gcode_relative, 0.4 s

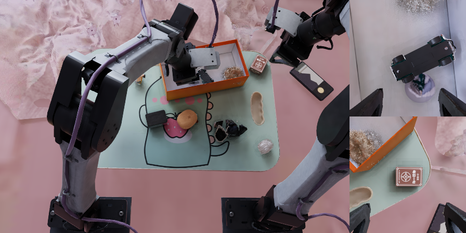R 427 -277 135, 21 28 -94, 88 -47 6, 73. L 400 -50 41, 9 -41 -91, -99 -10 -5, 54. Camera 48 4 714, 30 0 -95, 1 -100 0

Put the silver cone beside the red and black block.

T1 G91 G1 X0.0 Y0.0 Z0.0 A0.0 B0.0 C0.0 S74.0
T2 G91 G1 X0.5 Y-0.6 Z-0.4 A-0.1 B0.2 C0.0 S54.6
